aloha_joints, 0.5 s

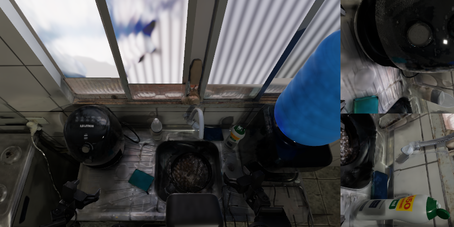R joints 41 -10 -23 -153 -27 49 22, 333 -240 154, 84 38 -40, 32 -93 -20, 107. L joints 51 19 55 -139 25 39 -49, 259 436 152, 76 -30 -57, -37 -93 -1, 107. Camera 46 60 1234, 48 0 -88, 0 -100 0
[0.898, 0.328, 0.965, -2.433, 0.435, 0.681, -0.863, 1.00, 0.717, -0.167, -0.409, -2.667, -0.479, 0.855, 0.389, 1.00]

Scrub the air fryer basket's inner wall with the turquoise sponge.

[0.898, 0.328, 0.965, -2.433, 0.435, 0.681, -0.863, 1.00, 0.326, -0.179, 0.074, -2.466, -0.609, 0.884, 0.162, 1.00]
